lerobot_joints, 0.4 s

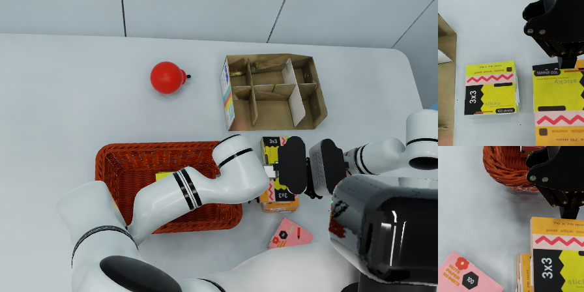R joints 44 76 -157 -103 56 43 -18, 261 -124 96, 11 31 -95, 99 -1 11, 0. L joints -35 -120 130 95 154 77 -153, 265 -26 93, 19 -31 -93, -98 2 -21, 0. Camera 3 205 928, 39 -17 -91, -9 -98 15
{"right_j1.pos": 44.1, "right_j2.pos": 76.1, "right_j3.pos": -157.1, "right_j4.pos": -103.3, "right_j5.pos": 55.8, "right_j6.pos": 42.6, "right_j7.pos": -18.0, "right_grip.pos": 0, "left_j1.pos": -34.7, "left_j2.pos": -119.8, "left_j3.pos": 129.9, "left_j4.pos": 95.3, "left_j5.pos": 154.0, "left_j6.pos": 77.1, "left_j7.pos": -153.1, "left_grip.pos": 0}

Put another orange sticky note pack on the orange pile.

{"right_j1.pos": 39.4, "right_j2.pos": 78.2, "right_j3.pos": -161.0, "right_j4.pos": -93.4, "right_j5.pos": 57.6, "right_j6.pos": 33.0, "right_j7.pos": -26.1, "right_grip.pos": 0, "left_j1.pos": -38.3, "left_j2.pos": -123.9, "left_j3.pos": 135.5, "left_j4.pos": 81.6, "left_j5.pos": 155.0, "left_j6.pos": 64.4, "left_j7.pos": -155.6, "left_grip.pos": 0}
